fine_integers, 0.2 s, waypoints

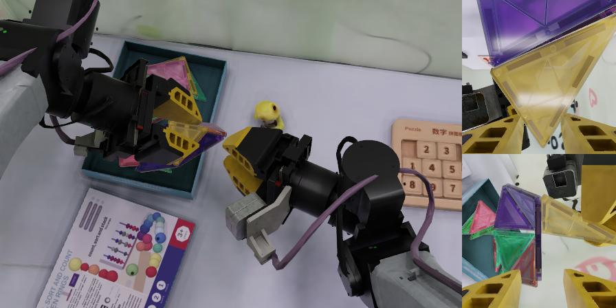R 306 24 153, 37 91 -18, 30 6 95, 31. L 311 75 198, 2 -81 -58, 100 3 -1, 28. Camera 56 -2 817, 35 4 -94, 11 -99 0
30570,2370,15319,7512,22240,19609,3143,31055,7524,19780,16141,16772,-8393,2772

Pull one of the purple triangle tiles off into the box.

30385,2330,15190,7564,22294,19607,3216,31032,7518,19688,16129,16791,-8441,1276
